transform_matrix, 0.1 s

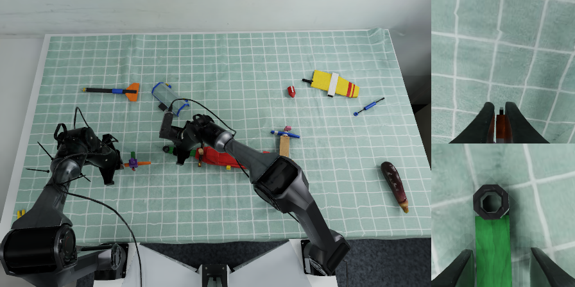R 336 118 19, 7 38 -92, 98 -19 0, 36. L 258 285 92, 4 -12 -99, 99 15 2, 6. Camera 6 0 928, 36 -1 -93, -2 -100 0
right matrix: 0.176 0.982 0.073 0.336 0.904 -0.191 0.383 0.118 0.390 -0.001 -0.921 0.019; gripper: 0.036
left matrix: -0.142 0.989 0.036 0.258 0.982 0.145 -0.124 0.285 -0.128 0.017 -0.992 0.092; gripper: 0.006

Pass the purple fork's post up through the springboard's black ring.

right matrix: 0.164 0.983 0.078 0.335 0.896 -0.182 0.406 0.126 0.413 0.003 -0.911 0.018
left gripper: 0.000
